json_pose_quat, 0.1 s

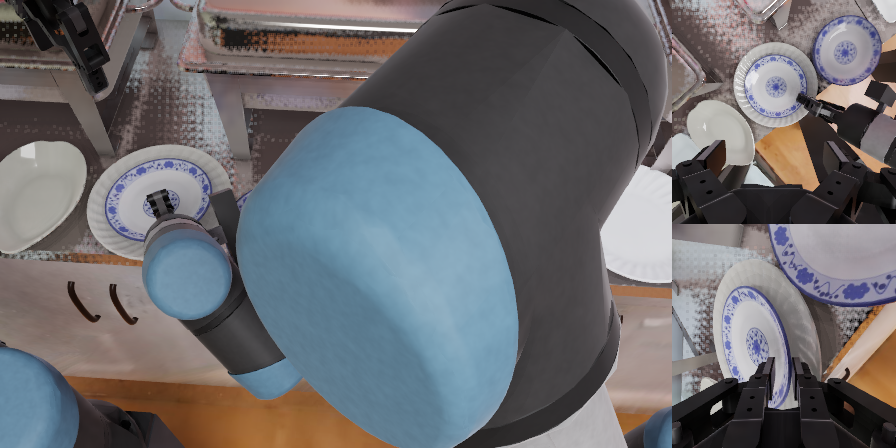R 298 251 42, 60 34 -72, -62 -36 -69, 16. L 332 304 303, 1 1 -100, -65 -76 -2, 85. Camera -118 7 714, 55 3 -83, 7 -100 1
{"right": {"position": [0.298, 0.251, 0.042], "rotation": [0.322, -0.803, 0.465, -0.188], "gripper": 0.016}, "left": {"position": [0.332, 0.304, 0.303], "rotation": [0.008, -0.939, 0.344, -0.004], "gripper": 0.085}}

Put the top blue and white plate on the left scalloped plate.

{"right": {"position": [0.297, 0.251, 0.044], "rotation": [0.326, -0.801, 0.465, -0.189], "gripper": 0.021}}
